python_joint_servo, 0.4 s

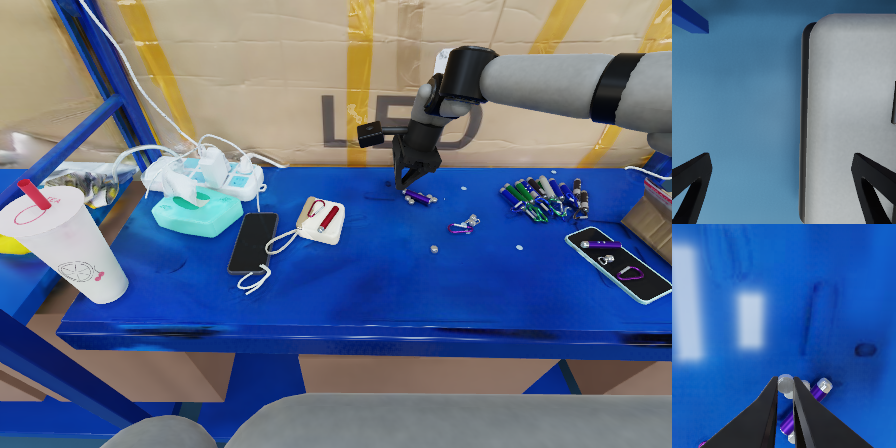R joints -72 25 -69 -76 12 35 -66, 572 -56 56, -1 21 -98, 100 2 -1, 9. L joints 58 60 -6 -107 40 11 13, 73 287 -375, 28 -1 -96, 0 -100 1, 89. Torso joints 512. Base. Camera 65 59 459, 70 2 -71, 1 -100 -1
right.servo_j([-1.263, 0.434, -1.203, -1.318, 0.215, 0.605, -1.159])
right.gripper.move(0.009)
left.servo_j([1.019, 1.041, -0.105, -1.870, 0.698, 0.191, 0.225])
left.gripper.move(0.089)
torso.move(0.512)
base.move(0.000, 0.000, 0.000)

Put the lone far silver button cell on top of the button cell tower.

right.servo_j([-1.303, 0.804, -1.309, -1.839, 0.352, 0.722, -0.987])
right.gripper.move(0.004)
base.move(0.000, 0.000, -0.001)
